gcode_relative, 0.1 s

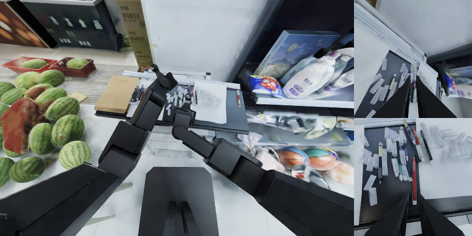R 526 -24 22, 61 -14 -78, -23 -97 0, 20. L 680 47 113, 79 -37 -50, 11 -72 69, 11. Base. Camera 219 26 531, 48 0 -88, 1 -100 1

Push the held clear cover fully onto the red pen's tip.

T1 G91 G1 X-2.0 Y-0.1 Z-4.1 A0.0 B0.0 C0.0 S21.0
T2 G91 G1 X0.0 Y0.0 Z0.0 A0.0 B0.0 C0.0 S6.7
